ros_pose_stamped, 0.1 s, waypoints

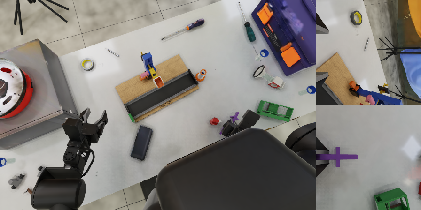R 103 -301 43, 32 -43 -84, -79 -61 1, 8. L 342 236 191, 74 -41 -53, -48 -88 0, 59. Camera 158 49 893, 18 -7 -98, -36 -93 0
right_pose: {position: {x: 0.1029, y: -0.3011, z: 0.0431}, orientation: {x: 0.863, y: -0.422, z: 0.249, w: 0.126}}
right_gripper: {position: 0.0081}
left_pose: {position: {x: 0.3421, y: 0.2364, z: 0.1914}, orientation: {x: 0.848, y: -0.215, z: 0.469, w: 0.121}}
left_gripper: {position: 0.0590}

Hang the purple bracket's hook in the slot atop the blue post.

right_pose: {position: {x: 0.1447, y: -0.2870, z: 0.1000}, orientation: {x: 0.895, y: -0.374, z: 0.229, w: 0.080}}
right_gripper: {position: 0.0000}
left_pose: {position: {x: 0.3422, y: 0.2367, z: 0.1915}, orientation: {x: 0.848, y: -0.214, z: 0.469, w: 0.121}}
left_gripper: {position: 0.0600}
